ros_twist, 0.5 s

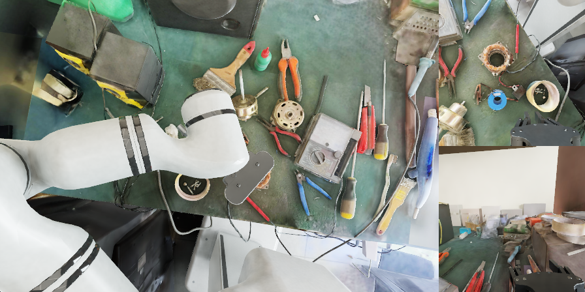R 421 -330 148, 93 24 -27, 25 -97 0, 64. L 217 268 111, -15 5 -99, -89 43 15, 18. Camera 235 240 692, 5 0 -100, 31 -95 2

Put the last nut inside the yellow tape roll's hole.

right_twist: {linear: {x: 0.000, y: 0.000, z: 0.000}, angular: {x: 0.00, y: 0.00, z: 0.00}}
right_gripper: {position: 0.064}
left_twist: {linear: {x: 0.028, y: -0.007, z: -0.020}, angular: {x: -0.02, y: -0.06, z: 0.06}}
left_gripper: {position: 0.019}
